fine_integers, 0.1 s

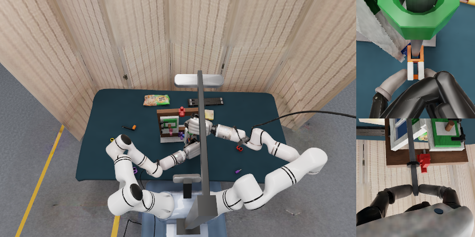R 377 -39 395, 84 20 -50, -18 98 9, 9, tips 14 97 112, 5 112 147, -8 78 94, -25 82 77, -43 76 77. L 347 -44 150, 49 4 -87, 12 -99 2, 21, tips 18 96 115, 44 115 140, 34 75 79, 51 74 70, 61 80 51. Camera -129 49 1255, 51 -2 -86, -2 -100 0
37668,-3879,39500,-1321,20941,2074,898,1448,9703,11157,454,11163,14706,-802,7757,9400,-2470,8157,7745,-4320,7560,7728,34654,-4361,14960,-30206,-1830,-8041,2131,1818,9556,11530,4407,11481,14046,3415,7542,7862,5092,7425,6977,6086,8044,5115

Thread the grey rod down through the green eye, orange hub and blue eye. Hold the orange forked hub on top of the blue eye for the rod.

37751,-3936,38934,-1312,20946,2047,0,1448,9693,11204,454,11152,14701,-802,7757,9400,-2470,8157,7745,-4317,7563,7713,34687,-4420,15055,-30209,-1824,-8057,0,1831,9541,11569,4402,11419,14024,3415,7542,7862,5092,7425,6977,6086,8045,5115
